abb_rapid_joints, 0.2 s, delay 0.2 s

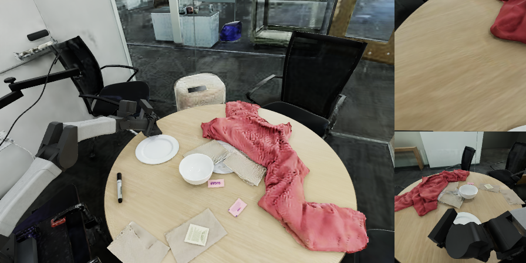R joints 35 169 141 -7 31 19, 607 331 11, 87 -2 -49, -2 -100 0, 0. Camera 345 -495 689, 38 68 -63, 84 -54 -8
MoveAbsJ [34.8,169.3,141.4,-6.7,31.2,19.4], vmax, fine, tool0;
g_MoveTo 0.0;

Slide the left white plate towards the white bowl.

MoveAbsJ [36.9,166.1,136.9,-15.9,46.6,36.2], vmax, fine, tool0;
